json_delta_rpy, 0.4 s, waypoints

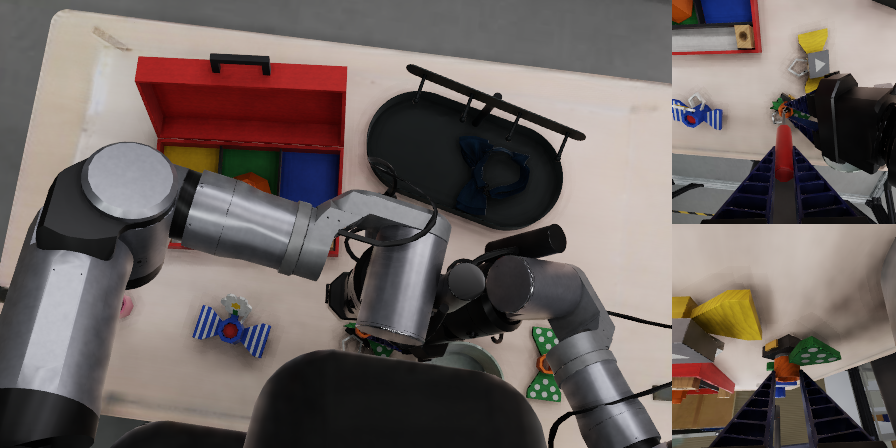R 217 -32 40, -17 59 -79, -96 -28 0, 26. L 228 -25 167, -1 6 -100, 8 -99 -6, 18. Camera 137 10 1222, 18 2 -98, 14 -99 0

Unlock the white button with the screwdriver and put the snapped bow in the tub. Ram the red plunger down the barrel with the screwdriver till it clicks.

{"right": {"rotation": {"roll": 0.0, "pitch": 0.0, "yaw": 0.1}, "grip": 0.00}, "left": {"position": {"x": -8.0, "y": -5.5, "z": 0.6}, "rotation": {"roll": 0.2, "pitch": -0.6, "yaw": 6.1}, "grip": 0.00}}
